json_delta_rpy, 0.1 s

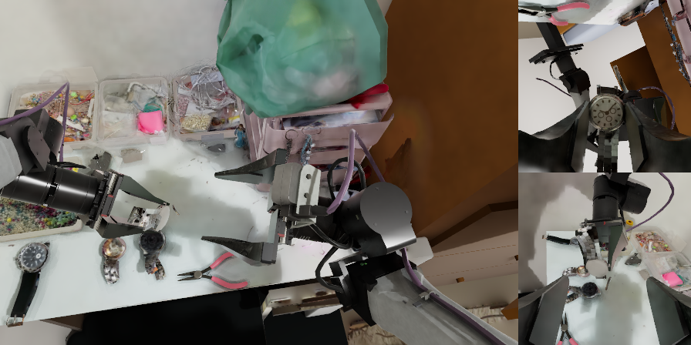R 263 -22 222, 27 96 9, 94 -28 20, 83. L 294 72 144, -12 -81 -58, 81 -41 41, 38. Camera 72 -11 673, 46 -14 -88, -16 -98 8

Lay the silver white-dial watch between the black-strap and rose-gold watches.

{"right": {"grip": 1.00}, "left": {"position": {"x": 1.0, "y": 6.7, "z": -2.9}, "rotation": {"roll": 2.9, "pitch": -2.8, "yaw": -1.2}, "grip": 0.00}}
